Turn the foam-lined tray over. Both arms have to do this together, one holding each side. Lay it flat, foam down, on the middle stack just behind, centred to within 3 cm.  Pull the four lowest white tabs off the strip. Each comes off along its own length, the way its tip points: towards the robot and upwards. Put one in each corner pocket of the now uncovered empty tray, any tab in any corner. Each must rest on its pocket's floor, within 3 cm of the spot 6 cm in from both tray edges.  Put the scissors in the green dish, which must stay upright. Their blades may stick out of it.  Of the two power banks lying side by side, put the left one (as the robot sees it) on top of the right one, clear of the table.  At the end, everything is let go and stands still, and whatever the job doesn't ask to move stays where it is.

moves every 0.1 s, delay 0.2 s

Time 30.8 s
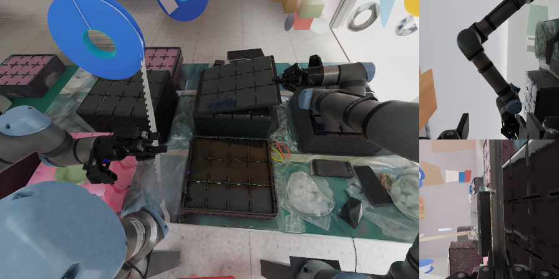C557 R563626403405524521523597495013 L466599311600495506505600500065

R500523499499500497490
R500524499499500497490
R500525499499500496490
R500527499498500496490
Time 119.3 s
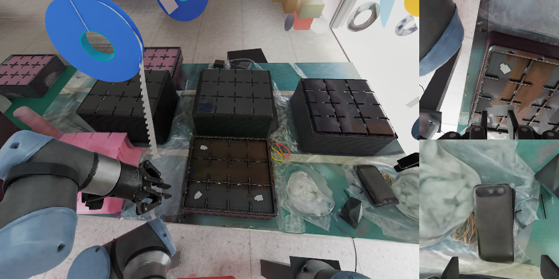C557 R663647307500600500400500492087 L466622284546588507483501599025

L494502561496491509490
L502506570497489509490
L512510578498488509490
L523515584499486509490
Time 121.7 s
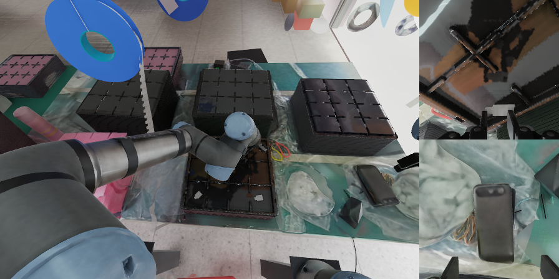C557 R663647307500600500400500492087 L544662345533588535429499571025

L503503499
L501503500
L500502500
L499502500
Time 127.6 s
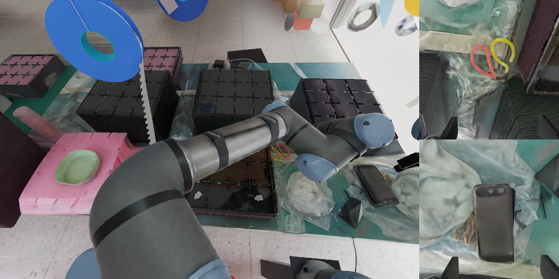C557 R663647307500600500400500492087 L577651342486586549401493486087

L493561506508466504500
L493555504509470504500
L493548503509474504500
L494539502508479503500
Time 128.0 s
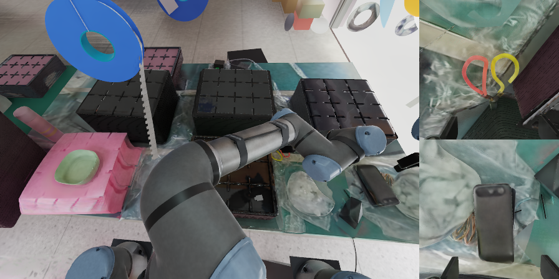C557 R663647307500600500400500492087 L576664344471584547409491460087

L495529501507485502500
L497519501505490501500
L498511501503494501500
L499505500502497500500
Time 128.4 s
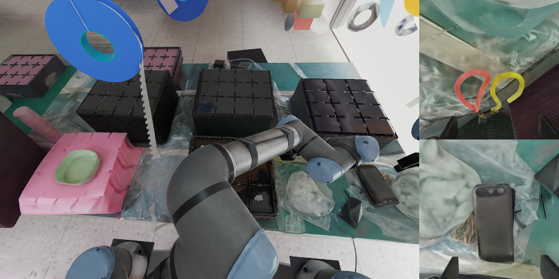C557 R663647307500600500400500492087 L574674344460580546418492443087

L500502500
hold
hold
hold
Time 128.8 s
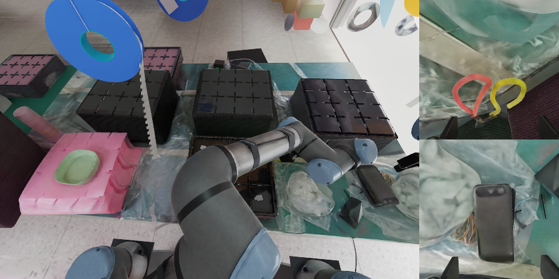C557 R663647307500600500400500492087 L574676344458579546420493440087

L500501501
L499502501
L499503502
L499503502
L499503502
L498503503
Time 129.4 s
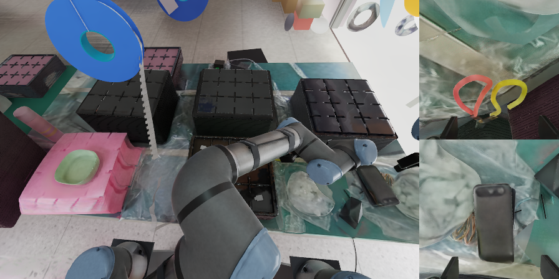C557 R663647307500600500400500492087 L574677345459579546420493440087

L498503503
L498503503
L498504503
L498504503
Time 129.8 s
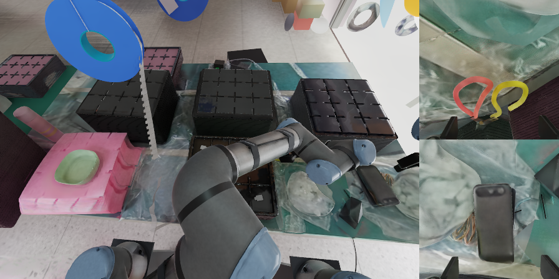C557 R663647307500600500400500492087 L574677345459579546420493440087

L498504503
L498504503
L498503503
L498503503
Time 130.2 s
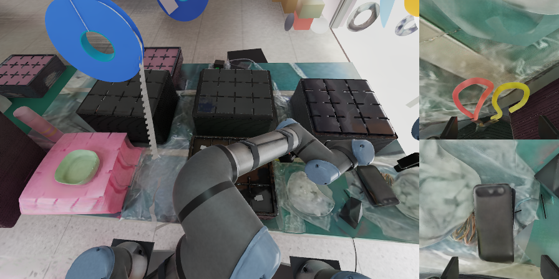C557 R663647307500600500400500492087 L574678345459579546420493440087

L498503503
L498503503
L498504502
L498503502
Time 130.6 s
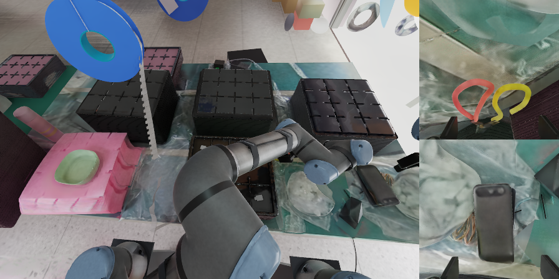C557 R663647307500600500400500492087 L574679346459579546420493440087

L498503502
L498503502
L498503502
L499503502
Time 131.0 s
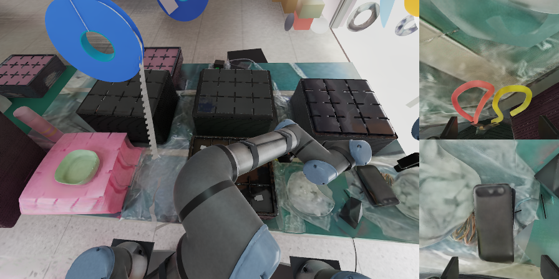C557 R663647307500600500400500492087 L573680346459579546420493440087

L499503502
L499503502
L498503502
L498503502
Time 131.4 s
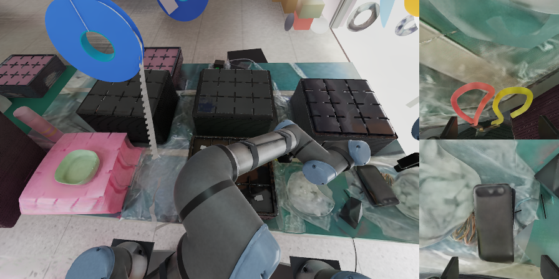C557 R663647307500600500400500492087 L573681346459579546420493440087

L498503502
L498503502
L498503502
L499503502
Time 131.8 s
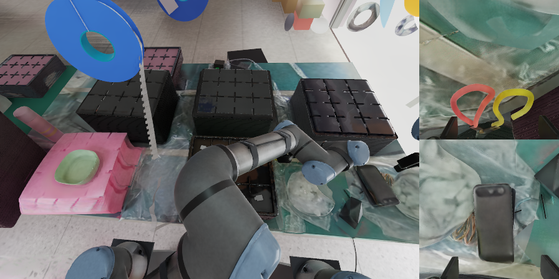C557 R663647307500600500400500492087 L573681346459579546420493440087

L499503502
L498503502
L498503502
L498503502
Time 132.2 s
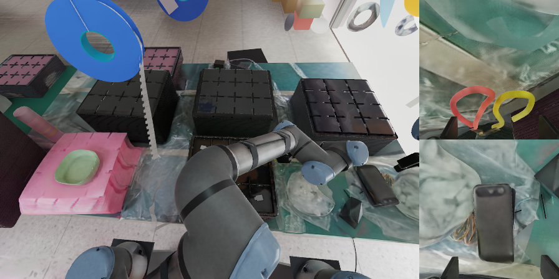C557 R663647307500600500400500492087 L573682347459579546420493440087

L498503502
L498503502
L498503502
L499503502
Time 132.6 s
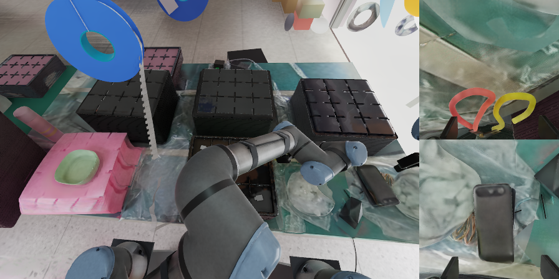C557 R663647307500600500400500492087 L573683347459579546420493440087

L499503502
L499503502
L498503502
L498503502
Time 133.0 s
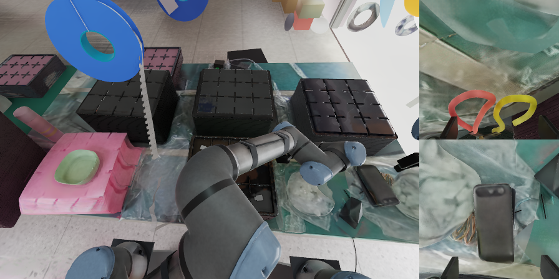C557 R663647307500600500400500492087 L573684347459579546420493440087

L498503502
L498503502
L498503502
L498503502
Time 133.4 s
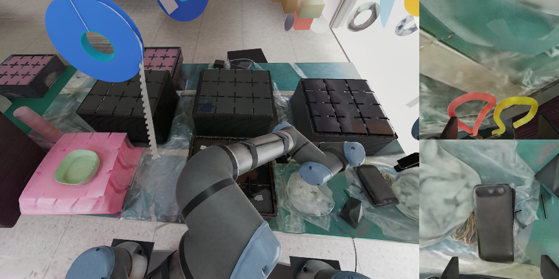C557 R663647307500600500400500492087 L572684347459579546420493440087

L498503502
L498503502
L499503502
L499503502
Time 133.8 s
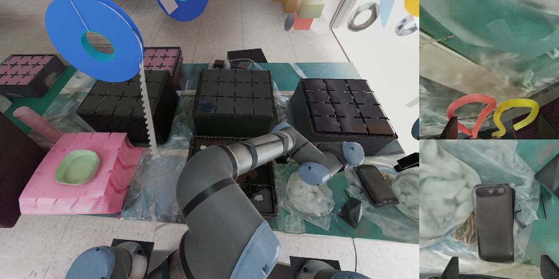C557 R663647307500600500400500492087 L572685347459579546420493440087

L499503502
L498503502
L498503502
L498503502
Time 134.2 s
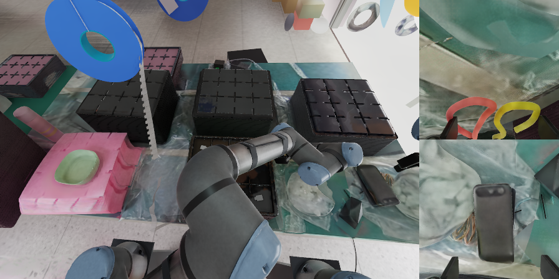C557 R663647307500600500400500492087 L572686348459579546420493440087

L498503502
L498503502
L498503502
L499503502
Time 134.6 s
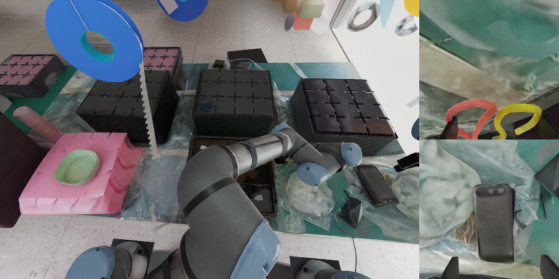C557 R663647307500600500400500492087 L572687348459579546420493440087

L499502501
hold
hold
hold
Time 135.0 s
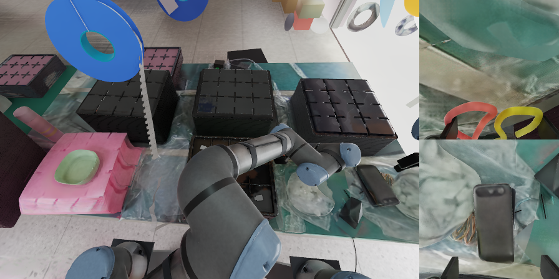C557 R663647307500600500400500492087 L572687348459579546420493440087

hold
L499500501499500500460
L499500501499500500460
L500500500499500500460
hold
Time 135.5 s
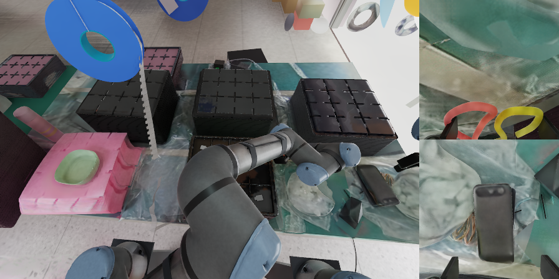C557 R663647307500600500400500492087 L572687348459579546420493440087

L500499500500500500460
L500499500500500500460
L500499500500500500460
hold
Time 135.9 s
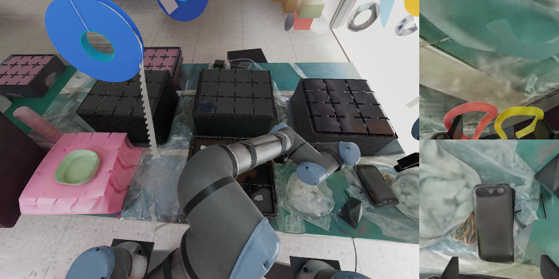C557 R663647307500600500400500492087 L571688348459579545420493440077

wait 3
L501492500
L501485500
L510465494
L520447487
L528433481
L534423476
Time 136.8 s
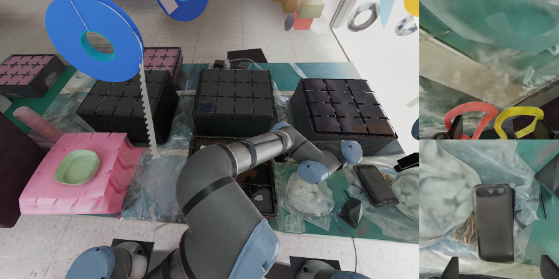C557 R663647307500600500400500492087 L572684348458579545420492440077

L527439480
L512438478
L504457484
L500470488
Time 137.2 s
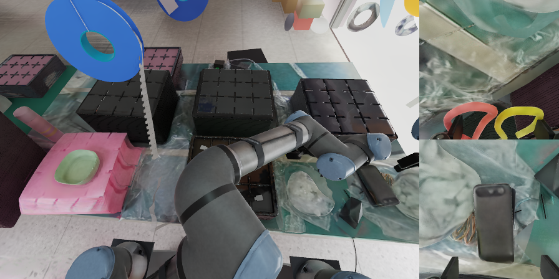C557 R663647307500600500400500492087 L579668344458579545420492440077

L499482493
L500491496
L500495498
L501497498
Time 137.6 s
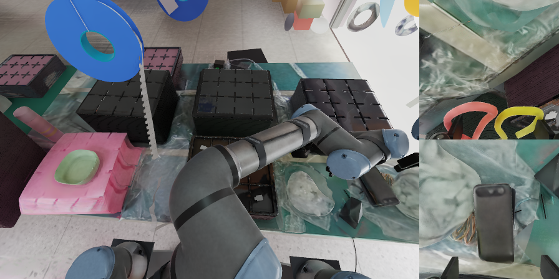C557 R663647307500600500400500492087 L579660341458579545420492440077

L501499499
hold
hold
hold
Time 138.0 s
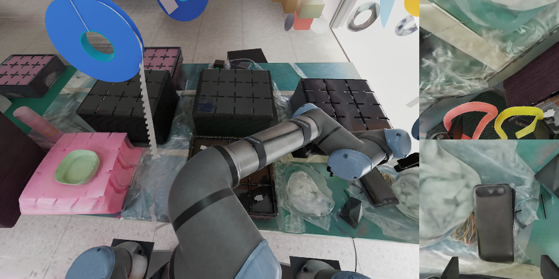C557 R663647307500600500400500492087 L579659340459579545420493440077

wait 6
L495500496500502500490
L491499492500504500490
L486498488500506501490
L484495485501507500490
L483494484500508500490
L482494483500508500490
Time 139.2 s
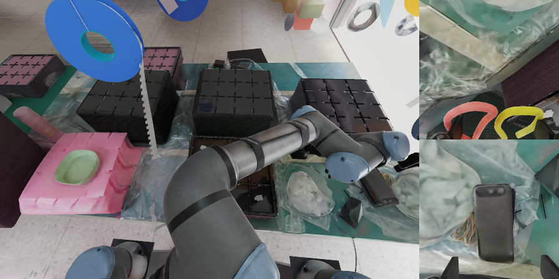C557 R663647307500600500400500492087 L578659339460579546419493442077

L482494483500508500490
L484495485500507500490
L484494486500507500490
L484493486500506500490
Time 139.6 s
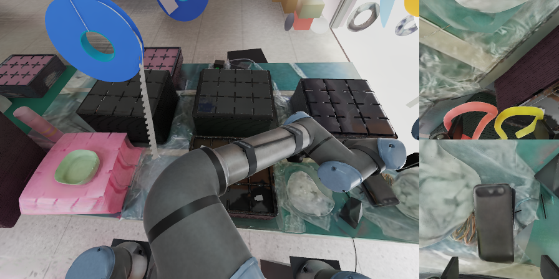C557 R663647307500600500400500492087 L574658335463579549415493447077

L483492485500505500490
L483491485500505500490
L482491485500505500490
L482491485500505500490
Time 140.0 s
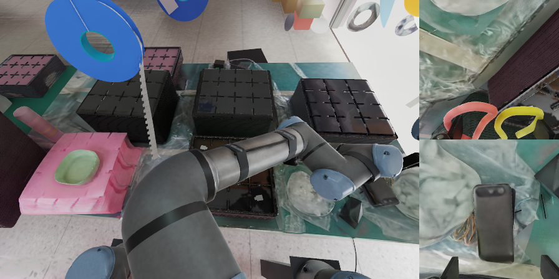C557 R663647307500600500400500492087 L570657331465579551413493452077

L482491484500505500490
L486492488501504500490
L485492489
L484491490
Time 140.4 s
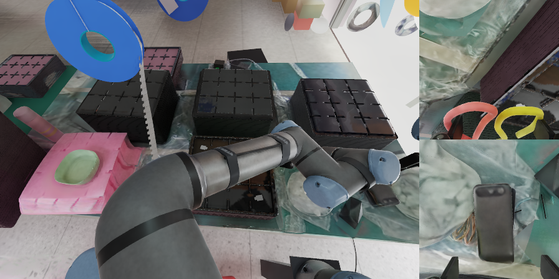C557 R663647307500600500400500492087 L566655328467579552411493455077

L482490490
L481489490500500500490
L480489490
L479489489
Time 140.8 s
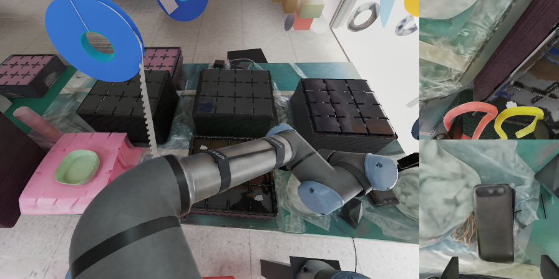C557 R663647307500600500400500492087 L562653325468579553410493457077

L479489489
L480490490
L480490491500499500490
L479490492
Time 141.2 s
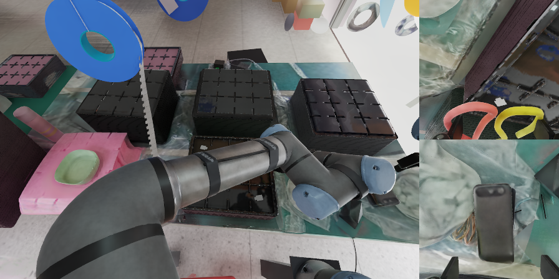C557 R663647307500600500400500492087 L558651323468579553410493457077

L479489492500498500490
L478489493
L477489492
L477489492500498500490
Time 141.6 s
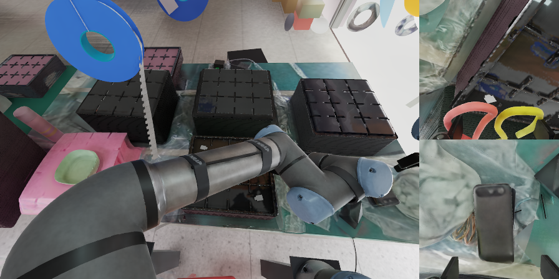C557 R663647307500600500400500492087 L553648321468579553410493456077

L477489492
L478490493500498500490
L478490493
L478490493500498501490
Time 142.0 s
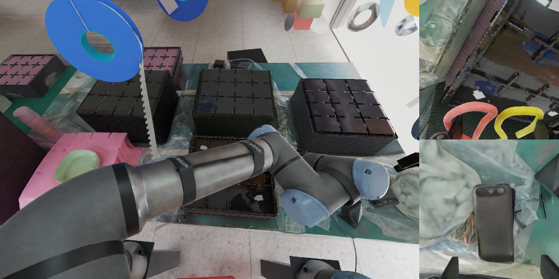C557 R663647307500600500400500492087 L548646319467579552411493455077

L478490493
L478490493500498500490
L477489493
L477489493500498500490
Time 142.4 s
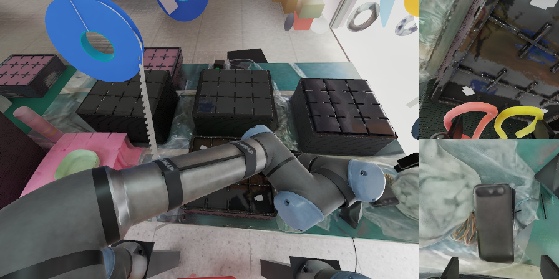C557 R663647307500600500400500492087 L543643317466579552412493454077

L477489493
L479491493500498500490
L479491493
L479491493500498500490
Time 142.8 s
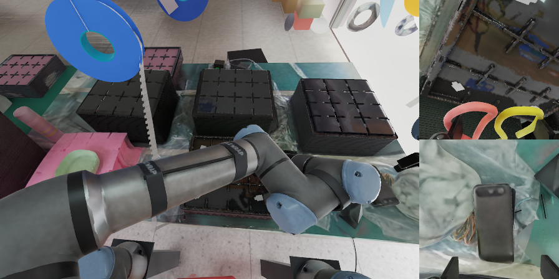C557 R663647307500600500400500492087 L538641315466579552412493453077

L478490493
L478490492500498500490
L477489492500498500490
L477489492500497500490
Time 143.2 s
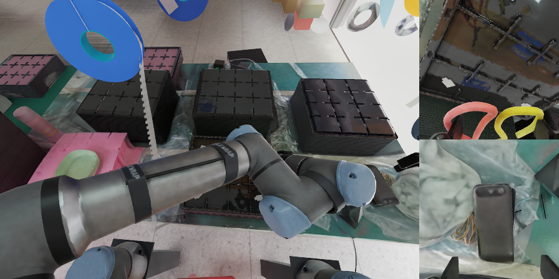C557 R663647307500600500400500492087 L533639314465579551413493451077

L477489492
L480491493
L480491493
L479491493500498501490
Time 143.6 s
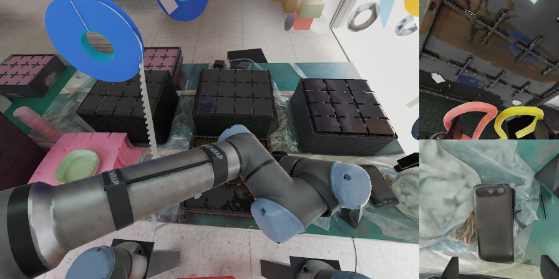C557 R663647307500600500400500492087 L528636312464579551414493450077

L478490493
L477490493
L477490493500498500490
L477490493
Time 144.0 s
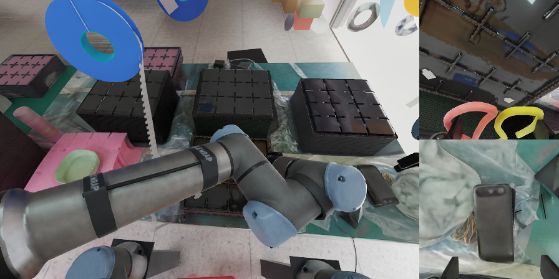C557 R663647307500600500400500492087 L524634310464578550414493449077

L477490492
L480491493499498500490
L480491493
L479490493
